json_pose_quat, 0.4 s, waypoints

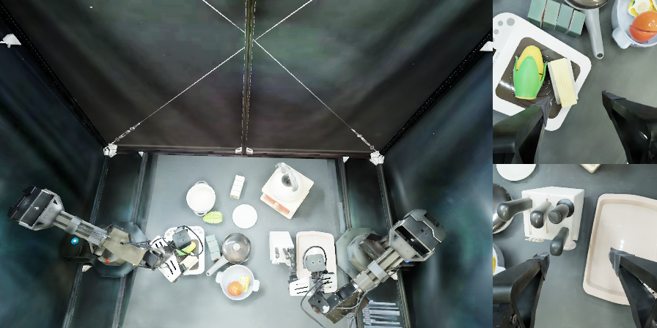R -71 -203 154, 63 18 -76, 19 -98 -7, 63. L -59 203 139, 6 -40 -92, -78 -59 20, 53. Camera -196 5 1225, 43 -1 -90, 2 -100 2
{"right": {"position": [-0.071, -0.203, 0.154], "rotation": [0.067, -0.934, -0.075, -0.342], "gripper": 0.063}, "left": {"position": [-0.059, 0.203, 0.139], "rotation": [0.168, 0.885, -0.418, 0.116], "gripper": 0.053}}

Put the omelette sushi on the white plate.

{"right": {"rotation": [0.067, -0.935, -0.075, -0.341]}, "left": {"position": [-0.066, 0.203, 0.124], "rotation": [0.046, 0.922, -0.371, 0.097], "gripper": 0.052}}
